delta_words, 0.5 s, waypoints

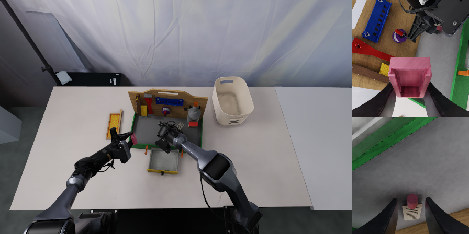R 13 917 407, 17 90 40, -81 -10 58, 32. L -182 796 327, 56 43 71, 20 76 -61, 34. Camera 988, 2 88 48, 100 -2 0

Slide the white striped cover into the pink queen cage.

R left 1 down 3 tipaway 0 close 1 L right 0 tipaway 0 close 34
